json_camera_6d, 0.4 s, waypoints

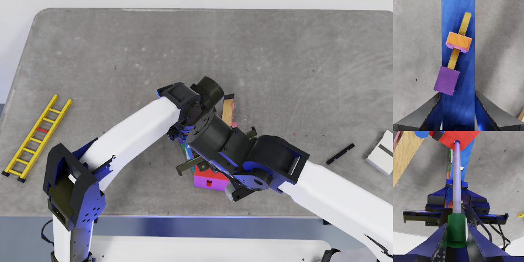R 18 26 629, -26 -10 96, -89 41 -20, 16. L -37 -11 805, -11 14 98, 93 -33 15, 26. Camera 839, 0 -41 -91
{"right": {"position": [0.018, 0.026, 0.629], "rotation": [0.374, 0.905, 0.202, -0.889, 0.412, -0.200], "gripper": 0.016}, "left": {"position": [-0.037, -0.011, 0.805], "rotation": [-0.348, -0.933, 0.091, 0.931, -0.333, 0.147], "gripper": 0.026}}

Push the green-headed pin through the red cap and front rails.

{"right": {"position": [0.018, 0.028, 0.634], "rotation": [0.373, 0.905, 0.204, -0.890, 0.411, -0.197], "gripper": 0.000}, "left": {"position": [-0.037, -0.011, 0.805], "rotation": [-0.348, -0.933, 0.091, 0.931, -0.333, 0.147], "gripper": 0.000}}
